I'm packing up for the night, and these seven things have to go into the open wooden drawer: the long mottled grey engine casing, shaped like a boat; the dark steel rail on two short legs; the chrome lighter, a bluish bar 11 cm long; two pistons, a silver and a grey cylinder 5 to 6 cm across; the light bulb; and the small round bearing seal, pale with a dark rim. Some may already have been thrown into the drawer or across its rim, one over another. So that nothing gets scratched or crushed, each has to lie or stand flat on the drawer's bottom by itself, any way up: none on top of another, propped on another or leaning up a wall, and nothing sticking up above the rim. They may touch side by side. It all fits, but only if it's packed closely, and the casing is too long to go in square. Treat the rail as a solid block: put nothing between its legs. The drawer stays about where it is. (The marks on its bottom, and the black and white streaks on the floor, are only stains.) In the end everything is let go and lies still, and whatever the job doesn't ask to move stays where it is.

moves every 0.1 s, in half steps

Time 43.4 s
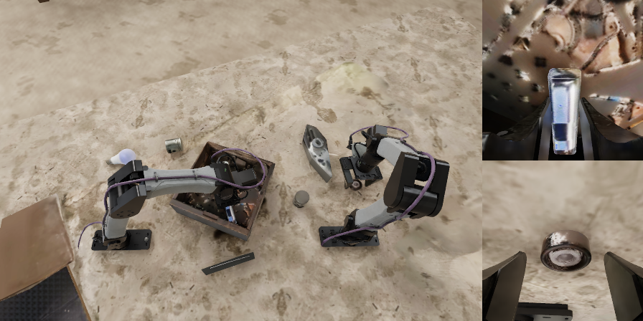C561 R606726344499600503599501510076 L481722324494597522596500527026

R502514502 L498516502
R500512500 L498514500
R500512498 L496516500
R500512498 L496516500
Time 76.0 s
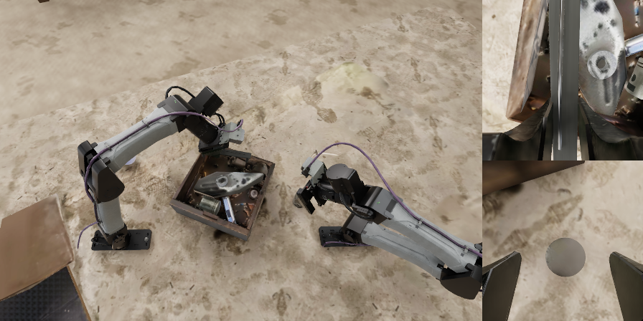C561 R548700330441565548563499578086 L477686359552585493489499401022

L518454501498514480490
L516454503498514480490
L516454497497512482490
L517452493497510482490
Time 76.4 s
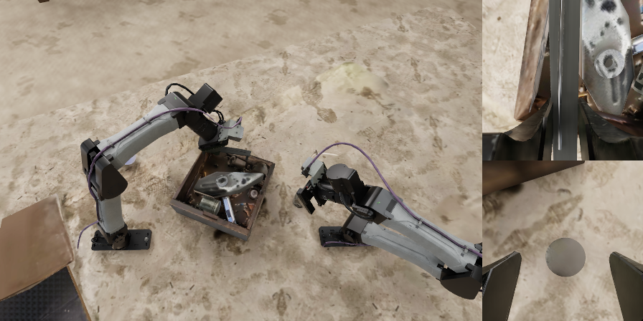C561 R548700330441565548563499578086 L476686361552585492487499401022

L517452487497510482490
L517452483497510482490
L517452483497508482490
L517452485497508484490
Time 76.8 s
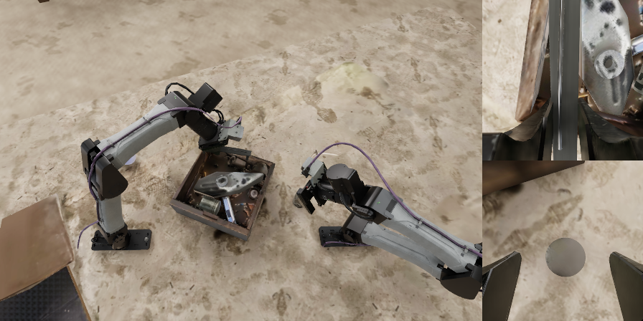C561 R548700330441565548563499578086 L477685361553584491486499401022

L515456487497508484490
L513464489497506486490
L507480488497504492490
L501488492
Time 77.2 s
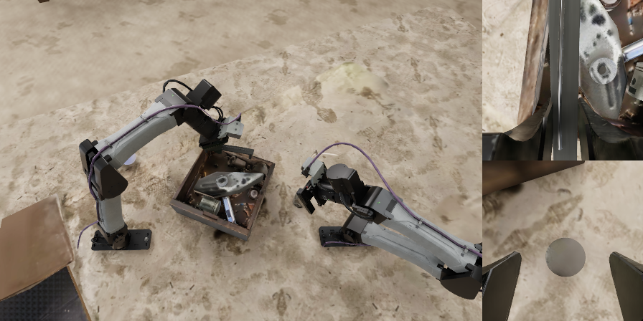C561 R548700330441565548563499578086 L479681360558581488483498402022

L498490496
L500490500
L500490502
L500490502
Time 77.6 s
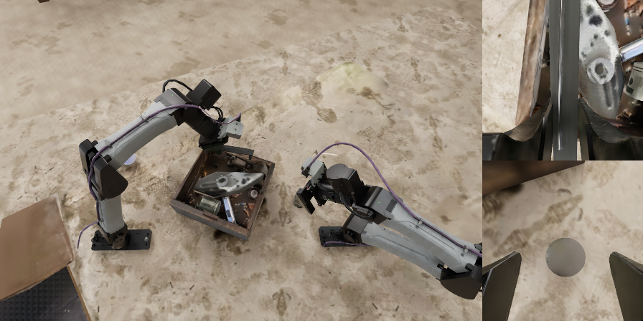C561 R548700330441565548563499578086 L479681359558581487482497402022

L500492502
L498494500
L498496500
L498496500
L498496500
L498496500
hold
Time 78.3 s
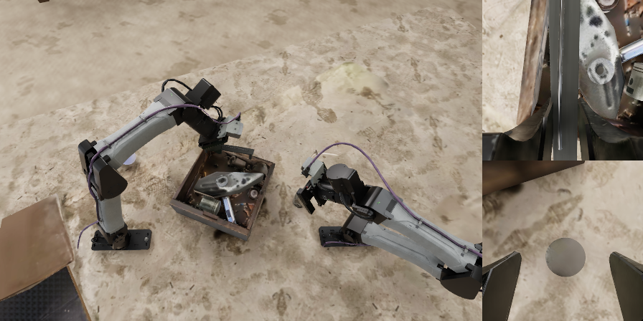C561 R548700330441565548563499578086 L479680359558580488482498402022

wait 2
L500504502
L500504502
L500504502
L498500506502500494490
L495494508507502488490
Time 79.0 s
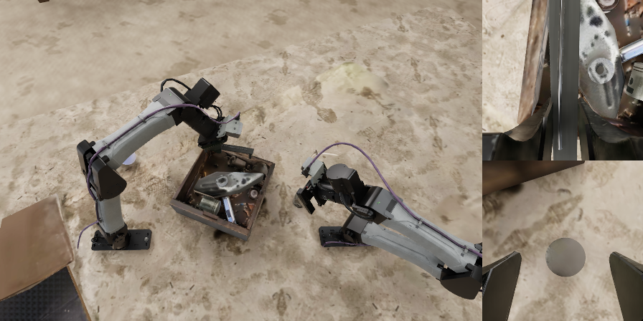C561 R548700330441565548563499578086 L478680359559580489483499401022

L495512510507502488490
L503530510509504489490
L511556511507504490490
L513574511505504492490
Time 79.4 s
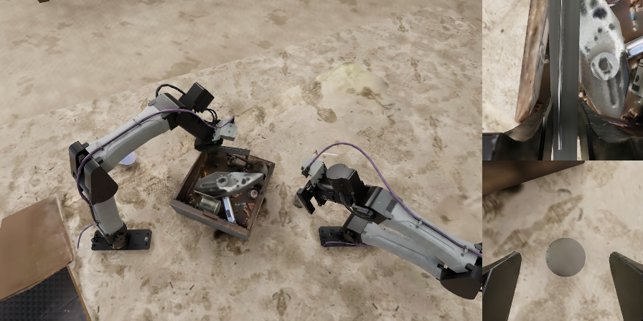C561 R548700330441565548563499578086 L476683360561579490483501401022

L515584519503504492490
L516584527505502492490
L520554528507502490490
R498518504502500504500 L522562522505504492490
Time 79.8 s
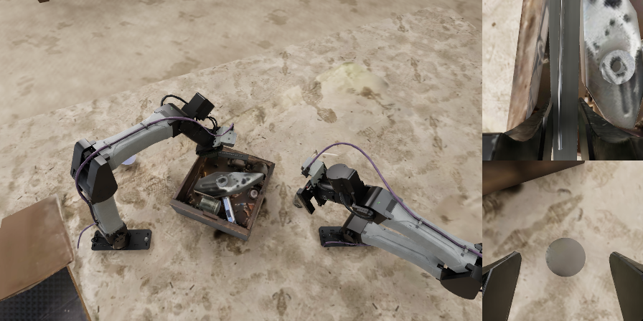C561 R548700330441565548563499578086 L475695361561579491484501401022

R497534508506502506500 L523578516502504494490
R497558510504502506500 L517600509
R495562510504502504500 L512612505496504502490
R491550511506500506500 L514606503496504502490
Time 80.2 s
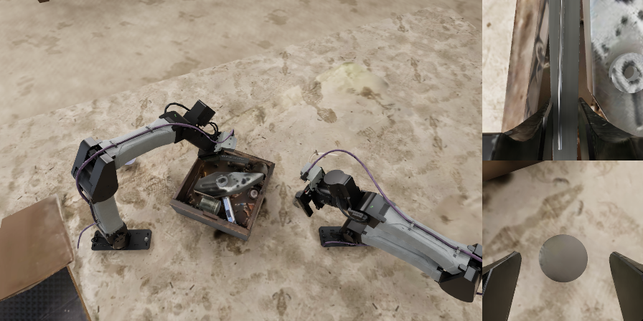C561 R549710330442565549564499577086 L475704362561578491483502401022

R489540509506498504500 L514596503
R492528505502498502500 L512582497496504502490
R494520502500498500500 L511570491494504502490
R494512502 L511558493494504502490
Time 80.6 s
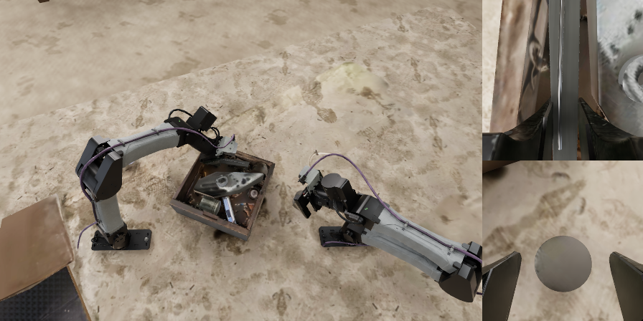C561 R548715330442564549564499577086 L476710362561579491483502401022

R496512500 L509552491494504502490
R498510500 L509548491494504504490
R498508500 L507548488492504503490
R500510500 L507548488492504503490
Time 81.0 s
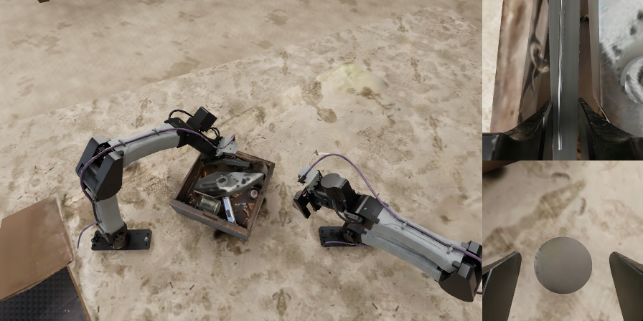C561 R548715330442564549564499577086 L476711362562578491483503402022

R500508500 L505548490492504503490
R500508498498498498460 L503542490494502504514
R498504498500498500460 L501526492496502502511
R498502500500498500460 L502506496498502500510
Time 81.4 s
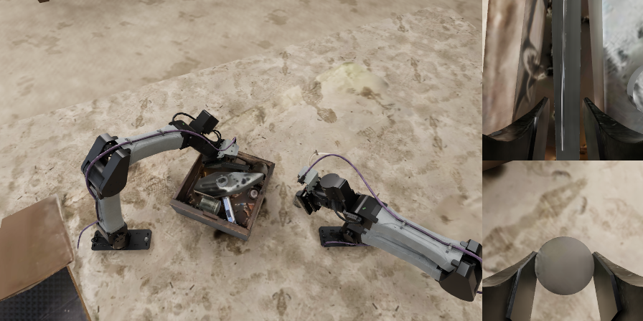C561 R548716330442565549564500577051 L477715362562577489482500402032

R500502500500498500478 L494508496
R500502500500498500478 L490510495500498506500
R500502498500498500478 L490510495499498508500
R500456498 L483468489495498510500
R500412498 L475426480491498513500
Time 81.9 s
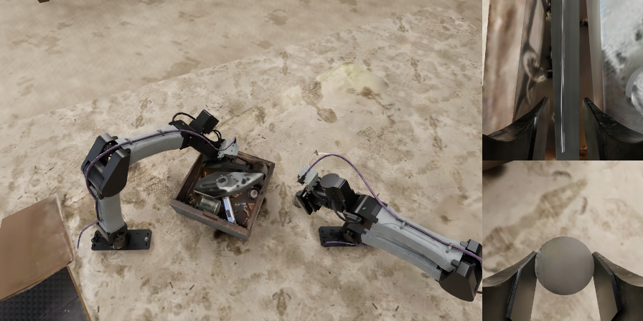C561 R548716330442565549564499577051 L478715362563577488481500402032

R492370497500494500490 L475380486495498514500
R480342498502490502490 L477348492499496510500
R455366491500478498490 L444358500503488508540
R433396483496466494490 L407382505505482508540
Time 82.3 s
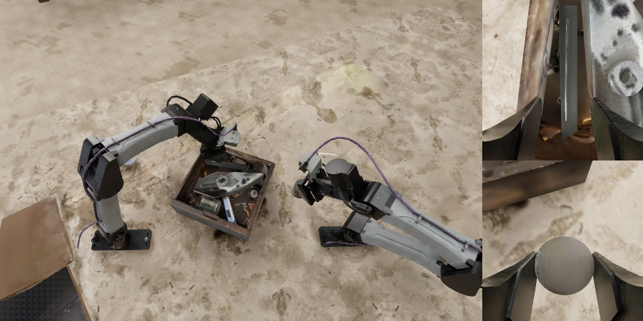C561 R542693332438563547559499581051 L477696362562577489482500402059

R421432478495462492490 L383436503501476514539
R421444484496466496490 L375474512501472516516
R421444488502468500490 L377504507499472518510
R442448492504478504490 L410512497499480516500
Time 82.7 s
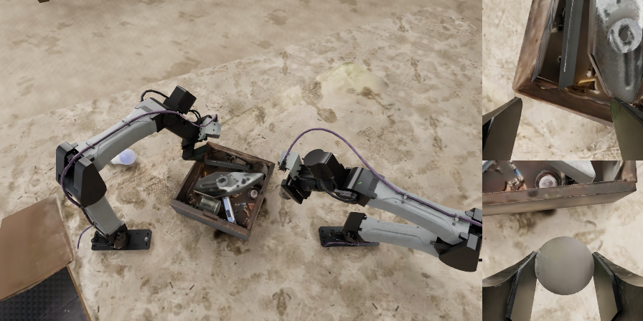C561 R530690329436570532545500590051 L461691365560580496495499400086

R436440495505478508490 L414508501499480516500
R428438498505478508490 L411504507501478514500
R410432497505474508490 L393506510503474514500
R428438498507480511490 L413502505503478512500
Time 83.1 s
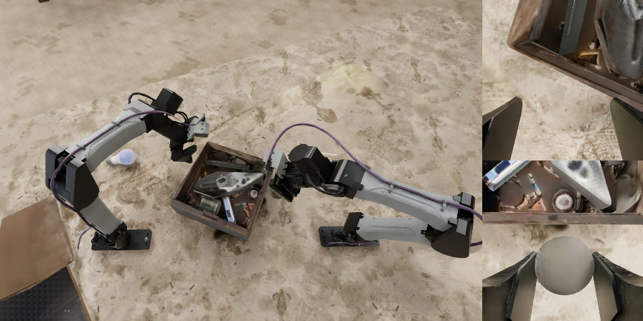C561 R521686329434571524535500594051 L449694366557582500505497400086

R426440498507480513490 L415500506503478512500
R422442500507480513490 L415502508503476512500
R404438499505478512490 L397508510503472514500
R422444498505482512490 L415502510505476512500
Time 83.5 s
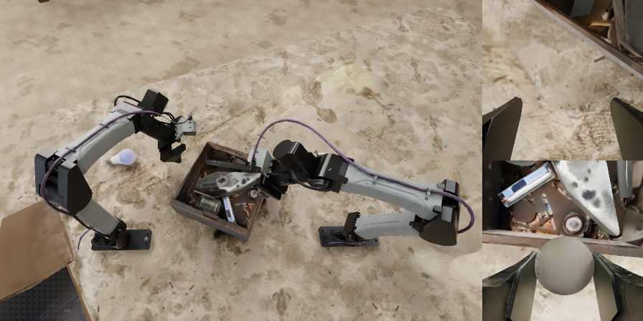C561 R510684329432571518526500596051 L438696367553584506517496402086

R422444498505482512490 L419500510505476512500
R418446498505482512490 L417502510505474512500
R402446499505478512490 L401506512503470512500
R424454496505482510490 L419502512503474512500
